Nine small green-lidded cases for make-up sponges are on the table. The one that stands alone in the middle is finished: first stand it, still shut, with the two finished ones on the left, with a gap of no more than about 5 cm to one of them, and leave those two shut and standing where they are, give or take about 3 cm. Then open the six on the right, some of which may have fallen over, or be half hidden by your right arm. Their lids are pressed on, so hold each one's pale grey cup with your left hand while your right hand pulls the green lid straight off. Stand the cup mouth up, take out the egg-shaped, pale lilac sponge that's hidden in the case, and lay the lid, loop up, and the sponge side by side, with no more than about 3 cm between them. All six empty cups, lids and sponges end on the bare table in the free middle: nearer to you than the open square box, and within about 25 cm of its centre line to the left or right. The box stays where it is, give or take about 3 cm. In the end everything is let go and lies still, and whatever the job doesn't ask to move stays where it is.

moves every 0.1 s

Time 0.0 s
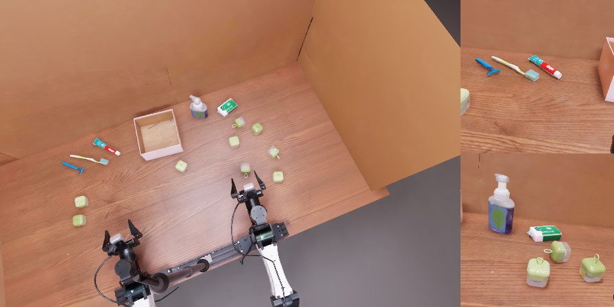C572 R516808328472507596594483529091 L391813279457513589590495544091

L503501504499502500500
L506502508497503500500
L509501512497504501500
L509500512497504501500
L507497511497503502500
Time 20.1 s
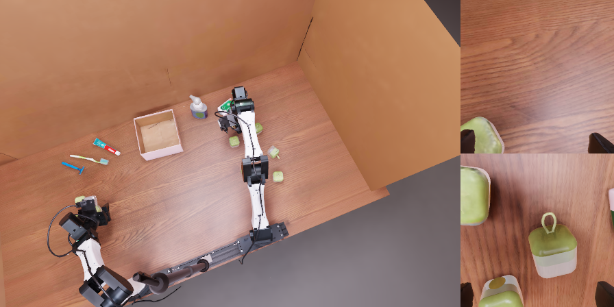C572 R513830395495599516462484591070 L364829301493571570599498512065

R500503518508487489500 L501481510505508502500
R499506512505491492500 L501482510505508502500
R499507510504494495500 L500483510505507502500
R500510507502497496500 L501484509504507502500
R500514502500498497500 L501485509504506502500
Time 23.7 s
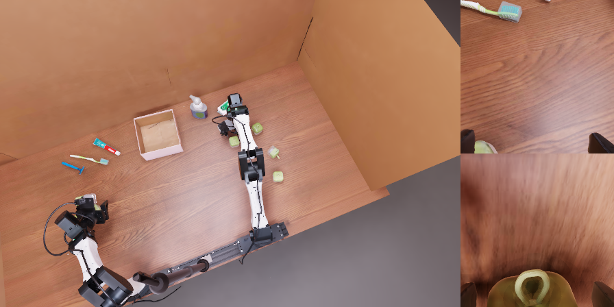C572 R513854403502598521451483586066 L365824304498567574600500502066

R503500501
R503500501
R503499501
R503499501
R502499501
hold
R500499501500502500495
R500499501500501500495
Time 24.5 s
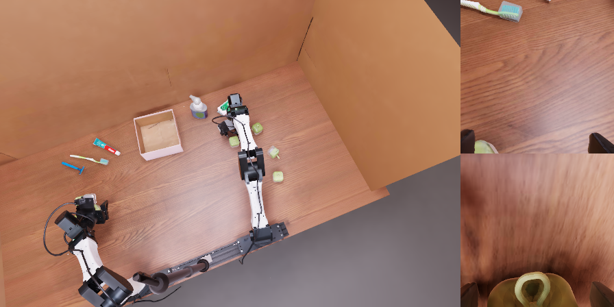C572 R513854403502598521452483586063 L365824304498567574600500502066

R500499501500501500494
R500497501501500500494
R500496502501500500494
R500496501501500500494
R500496502501500500494
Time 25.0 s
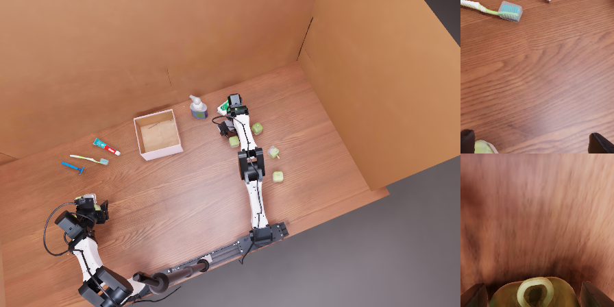C572 R513855402503598520452483586052 L365824304498567574600500502066

R500496501501500500494
R500496502501500501494
R500496501501500500494
R499496501501500500495
R499496501501500501495
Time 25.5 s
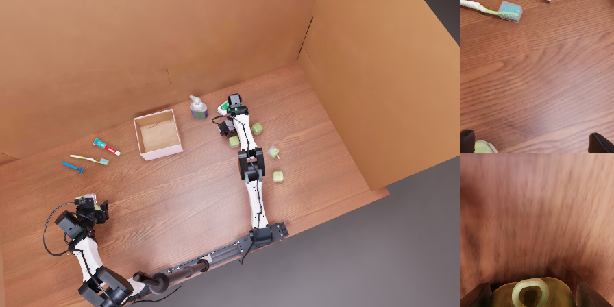C572 R513855402503598520452483586048 L365824304498567574600500502066

R499479507503500501507
R498462512506500501500
R497458513506503505500
R498468507502506507500
R499478502499509511500
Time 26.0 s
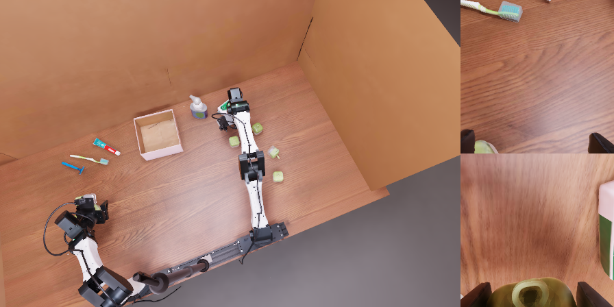C572 R513841405501597525456478587048 L365824304498567574600500502066

R499487503497512514500
R495494496494514518500
R489496492492514520500
R480494483490512522500
R472492478489510524500
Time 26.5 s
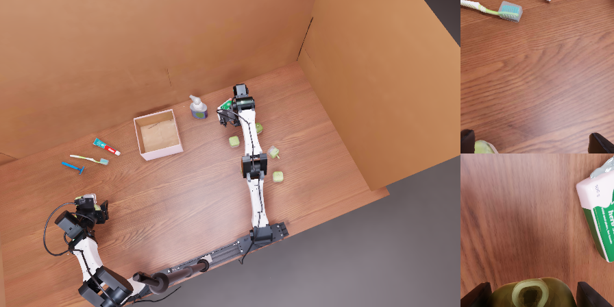C572 R511836402487597518475479595048 L365824304498567574600500502066

R467494469486505522500
R465485465487501521500
R467476470491499518500
R465475468491497519500
R461480465490495520500
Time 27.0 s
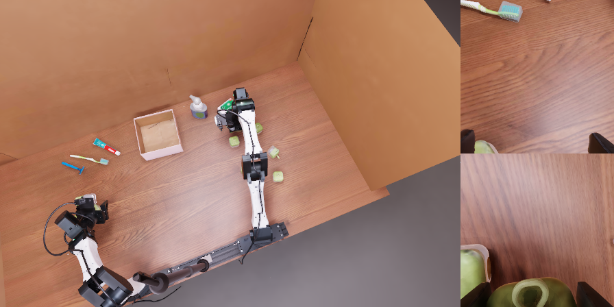C572 R502837392468595503481491598048 L365824304498567574600500502066

R468485471493495516500
R467485471493495516500
R466483470494495517500
R462481467494494519500
R458480465493493521500
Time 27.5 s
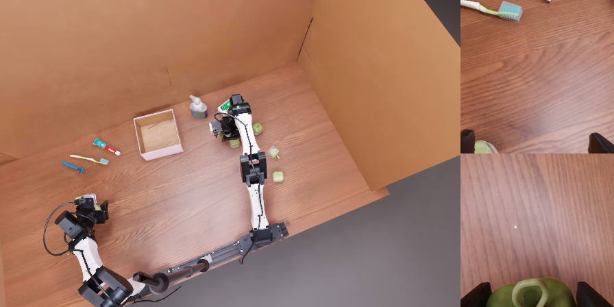C572 R492837380453588489478501598048 L365824304498567574600500502066

R462481470495495520500
R467482475497497518500
R472482477497498517500
R474482477497499516500
R473483477497500517500
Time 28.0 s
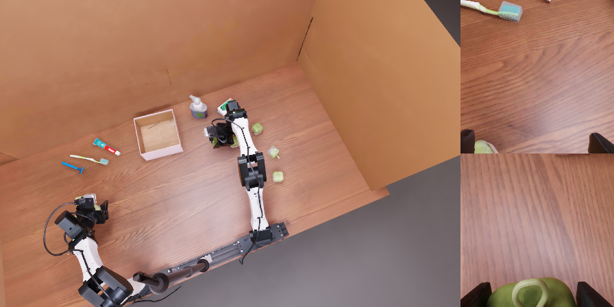C572 R483836372440578484476501597048 L365824304498567574600500502066

R473484476496501517500
R473483475495501517500
R473483474495501517500
R473483474495501517500
R474483473494501517500
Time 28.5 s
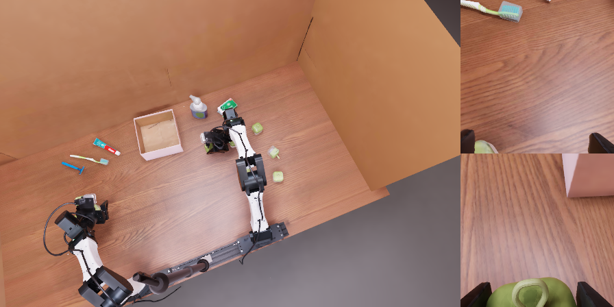C572 R475837365428568483478501597048 L365824304498567574600500502066

R474484473493501517500
R475485473493501517500
R476486473493500517500
R477486473493500517500
R479487474493501516500
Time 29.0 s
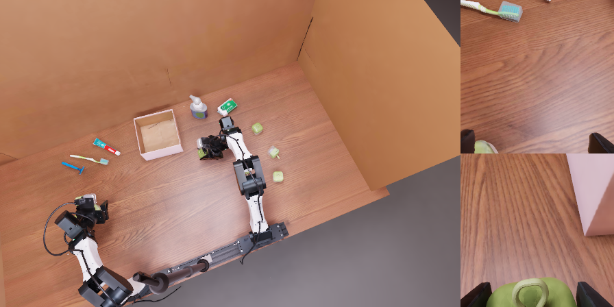C572 R467838359418555483479501598048 L365824304498567574600500502066

R480488474493501515500
R482489475493501514500
R484490476493500513500
R486491477492500512500
R487492478493499512500
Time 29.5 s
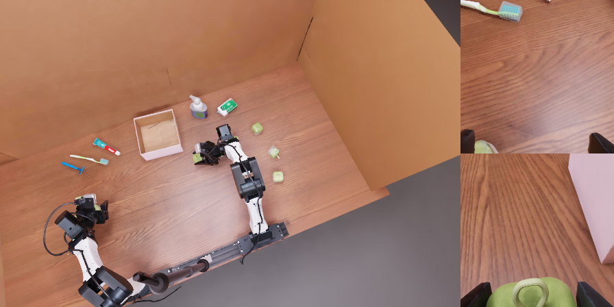C572 R461840354412544484482500598048 L365824304498567574600500502066

R489493479493499511500
R490494479493499511500
R491499480493499509500
R492504479492499508500
R494503481492498506500
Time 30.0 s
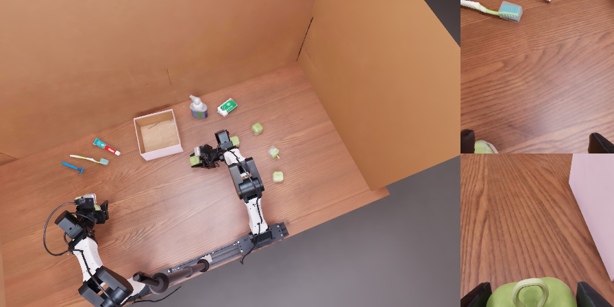C572 R458842352408536486484498599048 L365824304498567574600500502066

R497508482491497504500
R498511484493497503500
R498515485494497503500
R499517484494497502500
R499516484494497502500
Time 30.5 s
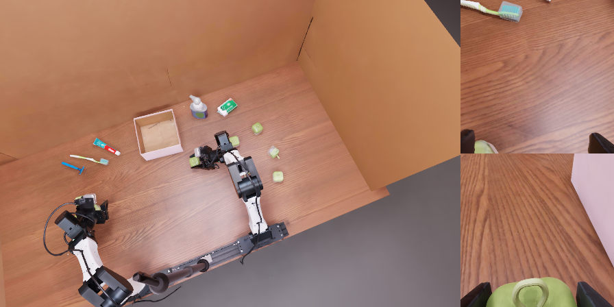C572 R457845352407534486485499599048 L365824304498567574600500502066

R499515484494497502500
R499515484494497502500
R499515484494497502500
R499512484494497502500
R500509484495497502500
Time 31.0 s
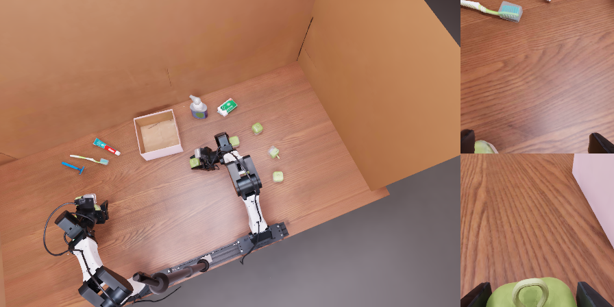C572 R457848352407534486485500599048 L365824304498567574600500502066

R500506484495497502500
R499506484495497502500
R499505485495497502500
R499505485495497502500
R500504488496497502500
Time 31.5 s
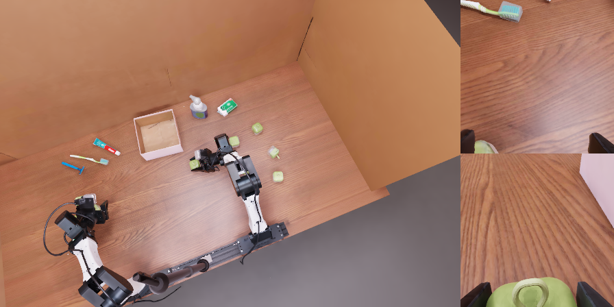C572 R457849349407532484484502599048 L365824304498567574600500502066

R500503492497498501500
R500503495
R500503497
R500503498
R501502500
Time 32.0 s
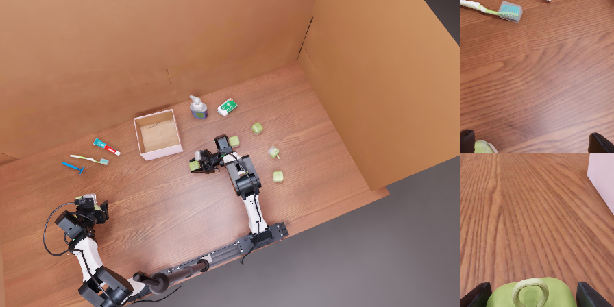C572 R456849348407531482482504598048 L365824304498567574600500502066

R501502500
R501502500
R500502501
R500502501
R501502501
R500502501
R500502501
R500502501
R500502501500500499525
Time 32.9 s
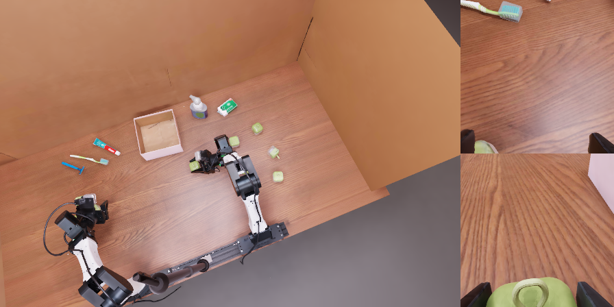C572 R457849347407531482482504598054 L365824304498567574600500502066

R500502501500500499525
R499499502502500500514
R499493503503500502500
R499492503502500502500
R499493502
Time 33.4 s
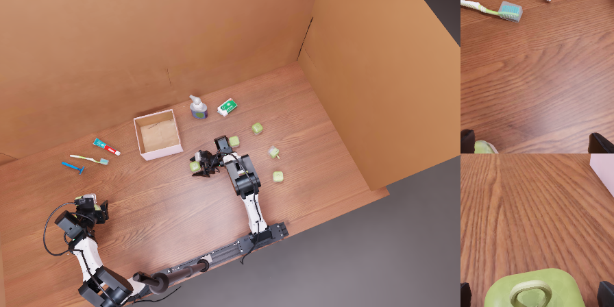C572 R457851347407533482483505598073 L365824304498567574600500502066

R497479507503500502500 L512502504501506499500
R495466512505499503500 L523505509502512498500
R495462514506499503500 L524505509503512498500
R494461516510499502500 L533507512504517497500
R496466512510498499500 L540509513505520497500
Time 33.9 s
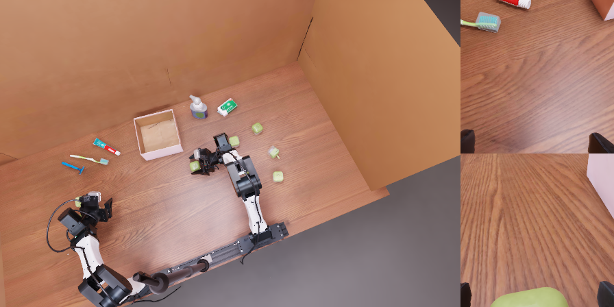C572 R457846348408534480482507598073 L370825308507565576600499491066

R497475509509498499500 L536510509503517496500
R497479509510498498500 L539512508503519496500
R499480506509498496500 L543513508503521495500
R498480506509498496500 L538513506503518496500
R498478508511497496500 L539511507504518496500
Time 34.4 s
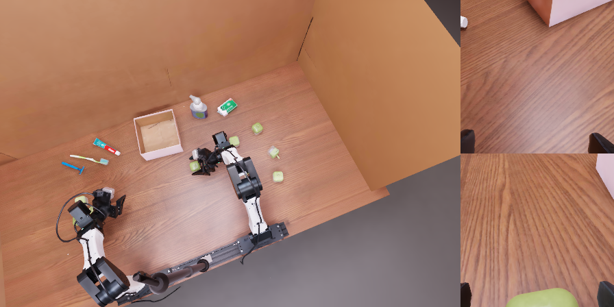C572 R457844347411540478480509597073 L382827313526561575595497470066

R499478507510497494500 L542510508505520495500
R499479507510498496500 L537511505503517495500
R499478507511497495500 L538511506504518495500
R500478506510496493500 L540507509505520496500
R499479507510497494500 L535506507504518496500
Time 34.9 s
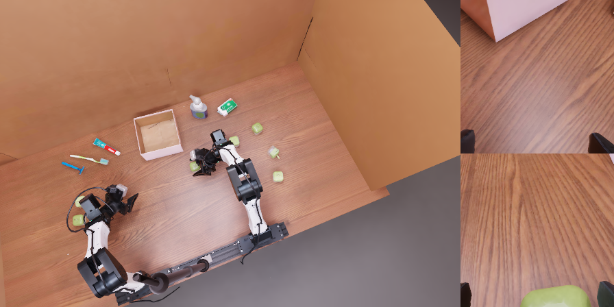C572 R459842345417550474476511597073 L396832317544558569586494449066

R498475510513496494500 L535504509506519496505
R499473510512496492500 L538502511507520496505
R498474511512496494500 L533502509505517496500
R499473512513496493500 L535502509506518496500
R500473509512495490500 L537502511506520496500
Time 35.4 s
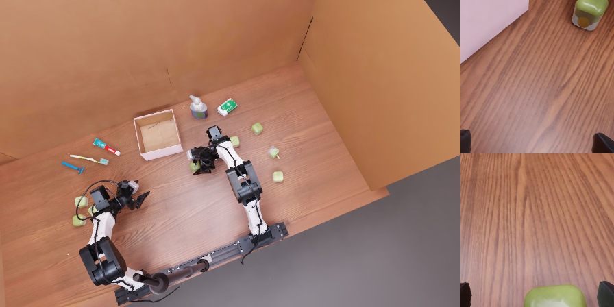C572 R459839345426561472472510596073 L408834322560553560573495432070

R499475509511496492500 L532502508505517496500
R499474511513496492500 L534503507506518496500
R501475510512495490500 L537503509506520495500
R501477510511496492500 L531502507505517496500
R499487511511496494500 L532503506506517496500
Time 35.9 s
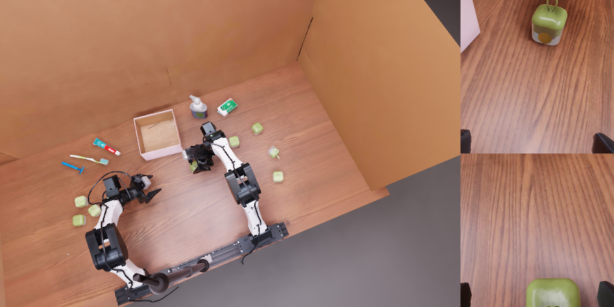C572 R460834345437572472467508594073 L420837326574548547556495417070

R501499508509497494500 L532502508506517495500
R501499507507498496500 L532505510506518495500
R500496506505499498500 L532507508506518495500
R499495506504500499500 L529509511505513496500
R499494506504500500500 L529511514505508497500
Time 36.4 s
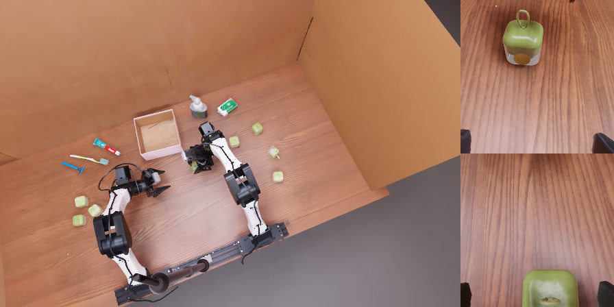C572 R460836346441576473466506594073 L431841332583544535539499408070

R499493505503500500500 L528514516503504497500
R499493504 L525516514498501496500
R498492505 L520516511495500496500
R498493504 L515513507494499497500
R498495503 L512510506495499497500
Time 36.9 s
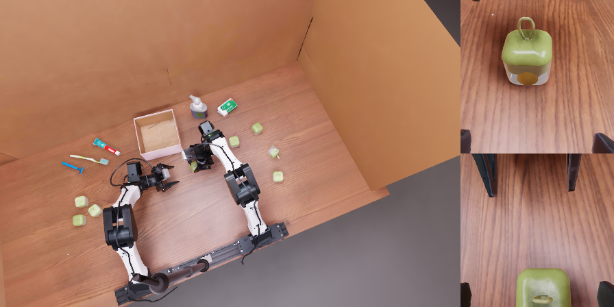C572 R460835347441577475466504594073 L440847338584541534537503407070

R499497501 L510509506496499498500
R499497501 L509510506496500498500
R500497500 L508510504496500499500
R500498500 L508509504497500499500
R500498500 L507508504
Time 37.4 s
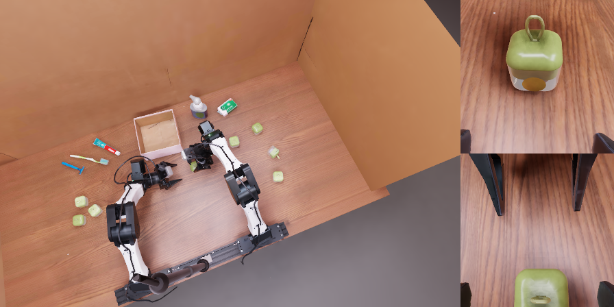C572 R460835347441577475466504594073 L442849341584541534537501407070

L508508504
L507509503
L505507501
L504505499
L503504499
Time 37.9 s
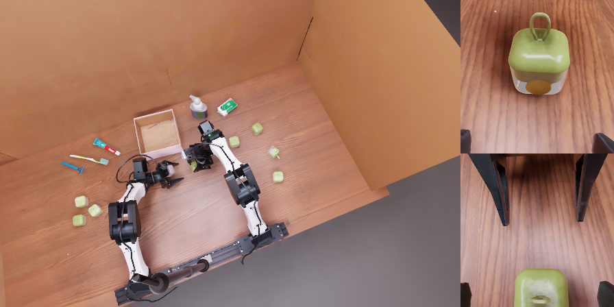C572 R460834347441577475466504594073 L444851342584541534537500407070

L503503498
L503503498
L503503498
L502503498
L501503499
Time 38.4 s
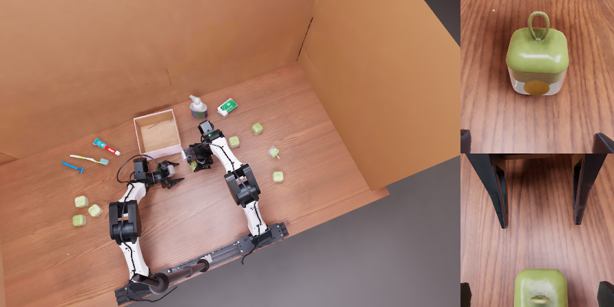C572 R460834347441577476466503594073 L444851342585542533537499407070

hold
hold
hold
hold
R502511500500500500495 L512502504
R504520501500501500495 L521504507
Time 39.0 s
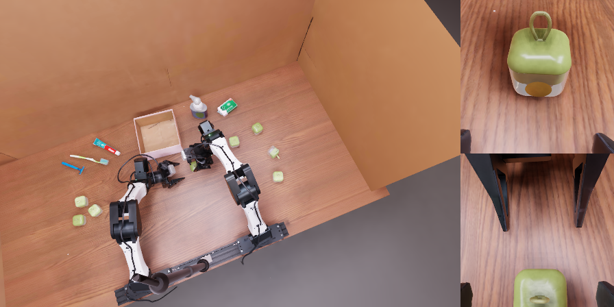C572 R460834348440577477466502594070 L446851343585541534537501407070

R505521499 L521505505
R507527495497501498500 L519507504497500500500
R507529496496501498500 L514506506
R507532496496501498500 L512506507
R507532495495501498500 L511505506
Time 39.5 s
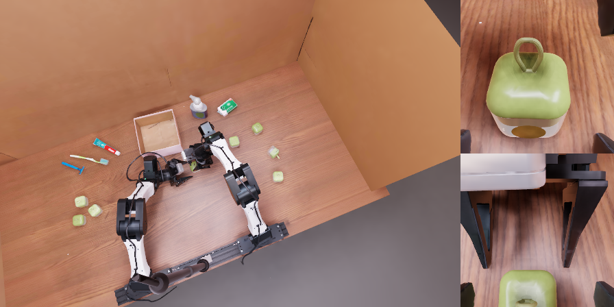C572 R459837349439576480466498594069 L454853345586540532535500406070

R508533493494501497500 L510505505
R507534493493501497500 L507504505
R507535493493501496500 L506504505
R507537492493501496500 L506504505
R508537492493501496500 L507504504
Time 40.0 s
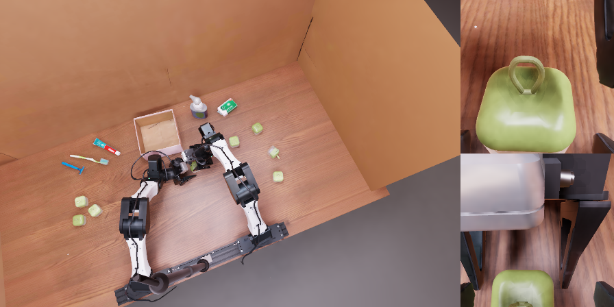C572 R459840350438576480466496594069 L458854346586540532535499406070

R508536492492501496500 L506504504
R508533492492501496500 L503503503
R508530492493501496500 L500502502
R508527493494501497500 L498502502
R508527492494501497500 L498502502
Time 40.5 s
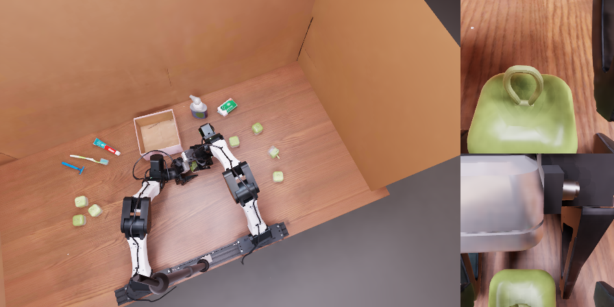C572 R459842350439576480466497594069 L459855347586541532535498406070

R508527492493501497500 L498502502
R508526491493501496500 L499501502
R506521493494501497500 L499501501
R505513496496501498500
R503505500
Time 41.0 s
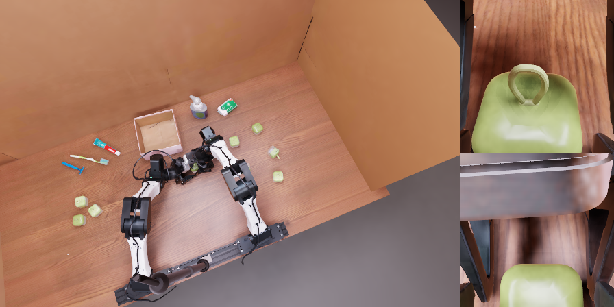C572 R460848347441577476466504594069 L459855347585541532536499407070

R502502501
R501501501
hold
hold
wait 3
R500499500500500500495 L499501500500500500462
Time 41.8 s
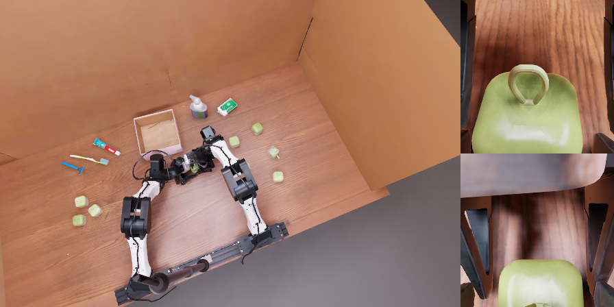C572 R461849347441577476466504594067 L459855347585541533536499407061

R500500500500500500495 L499501500500500500462
R500500500500500500494 L500501499499501500481
R500499500500500500494 L500501499499501500489
R500500500500500500494 L500501499499501500489
R500500500500500500494 L501501499500501499489
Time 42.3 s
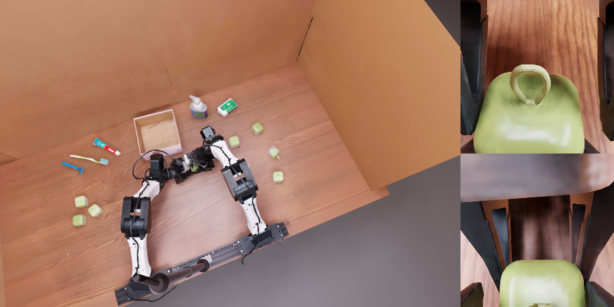C572 R461849347441577476466504594057 L459855347585542532536499407044

R500500500500500500494
R500499500500500500494 L501501498
R500500500500500500494
R499499500500500500494
R499500500500500500494
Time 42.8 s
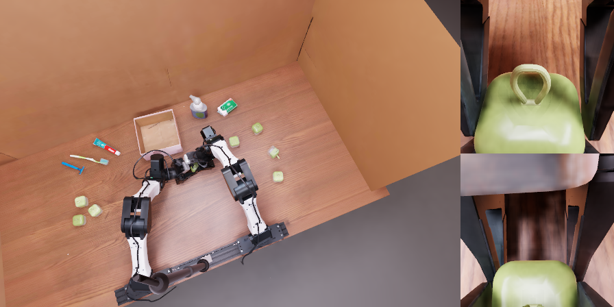C572 R461849348441577476466504594047 L460855347586541531535498406044

R499500500500500500494
R499499499500500500494
R499499499500500500495
R499500499500500500495
R495488502502499504507 L497514498497497503490
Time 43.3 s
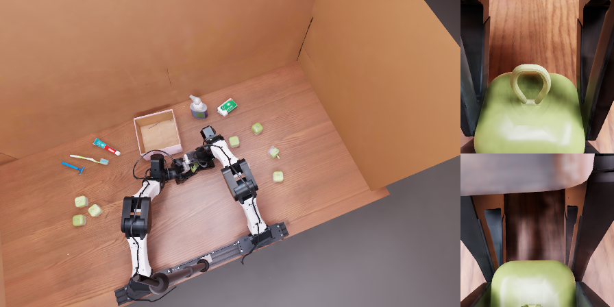C572 R461849348441577476467504594046 L460855347586540531535498406044

R491477504503499507500 L494526495493496505490
R486463506505499511500 L492538491489494507490
R481450508506498516500 L490549488486493509490
R481450508506498516500 L490549488486493509490
R480444510507498518500 L489550488487492510490
R479438511508498521500 L488553487486492510490
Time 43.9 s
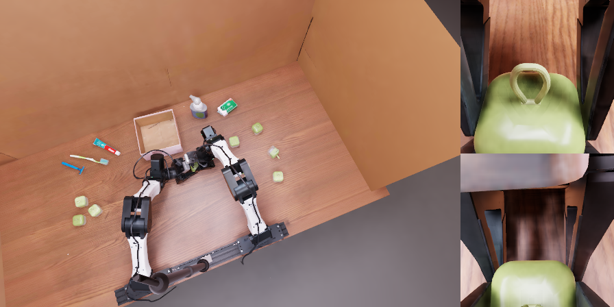C572 R461849348441577476467504594046 L460855347586540531534499406044

R479438510508498520500 L488553487486492510490
R478438509507497520500 L488553487486492510490
R483444505505497514500 L491539489489494508490
R487449501504498509500 L494524492493496505490
R488451502505498508500 L495520493494496505490
